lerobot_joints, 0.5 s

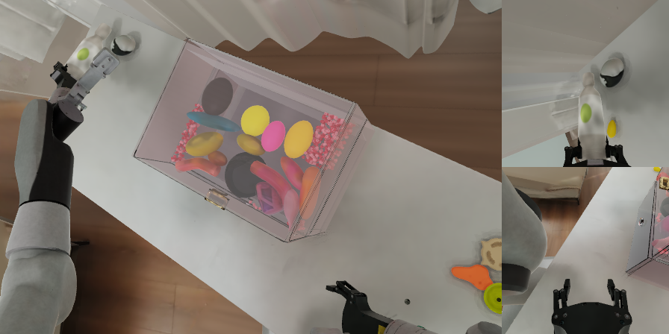R joints -17 70 -45 -125 12 5 22, 129 -69 122, 4 78 -63, 100 -5 1, 68. L joints -40 27 10 -31 54 19 -17, 602 592 102, 64 50 -58, -44 -38 -81, 37. Camera 300 -198 847, 10 38 -92, 5 -93 -37
{"right_j1.pos": -16.7, "right_j2.pos": 70.2, "right_j3.pos": -45.0, "right_j4.pos": -125.2, "right_j5.pos": 12.3, "right_j6.pos": 5.0, "right_j7.pos": 21.6, "right_grip.pos": 98, "left_j1.pos": -39.8, "left_j2.pos": 26.7, "left_j3.pos": 10.3, "left_j4.pos": -31.2, "left_j5.pos": 53.5, "left_j6.pos": 19.4, "left_j7.pos": -16.6, "left_grip.pos": 53}

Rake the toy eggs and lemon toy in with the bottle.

{"right_j1.pos": -16.7, "right_j2.pos": 70.2, "right_j3.pos": -45.0, "right_j4.pos": -125.2, "right_j5.pos": 12.3, "right_j6.pos": 5.0, "right_j7.pos": 21.6, "right_grip.pos": 100, "left_j1.pos": -40.0, "left_j2.pos": 25.9, "left_j3.pos": 11.5, "left_j4.pos": -28.1, "left_j5.pos": 54.0, "left_j6.pos": 14.6, "left_j7.pos": -14.5, "left_grip.pos": 0}
